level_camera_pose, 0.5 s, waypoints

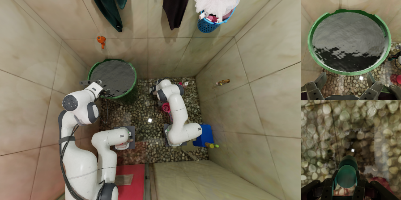R 126 1395 498, -3 100 0, 100 3 -8, 40. L -359 732 262, -4 88 48, 100 0 8, 87. Camera 1544, 2 97 25, 100 -2 0
R532849375497600500600503492040 L410683315496588548600500508087

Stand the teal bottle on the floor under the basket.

R529865378500600500600500499000
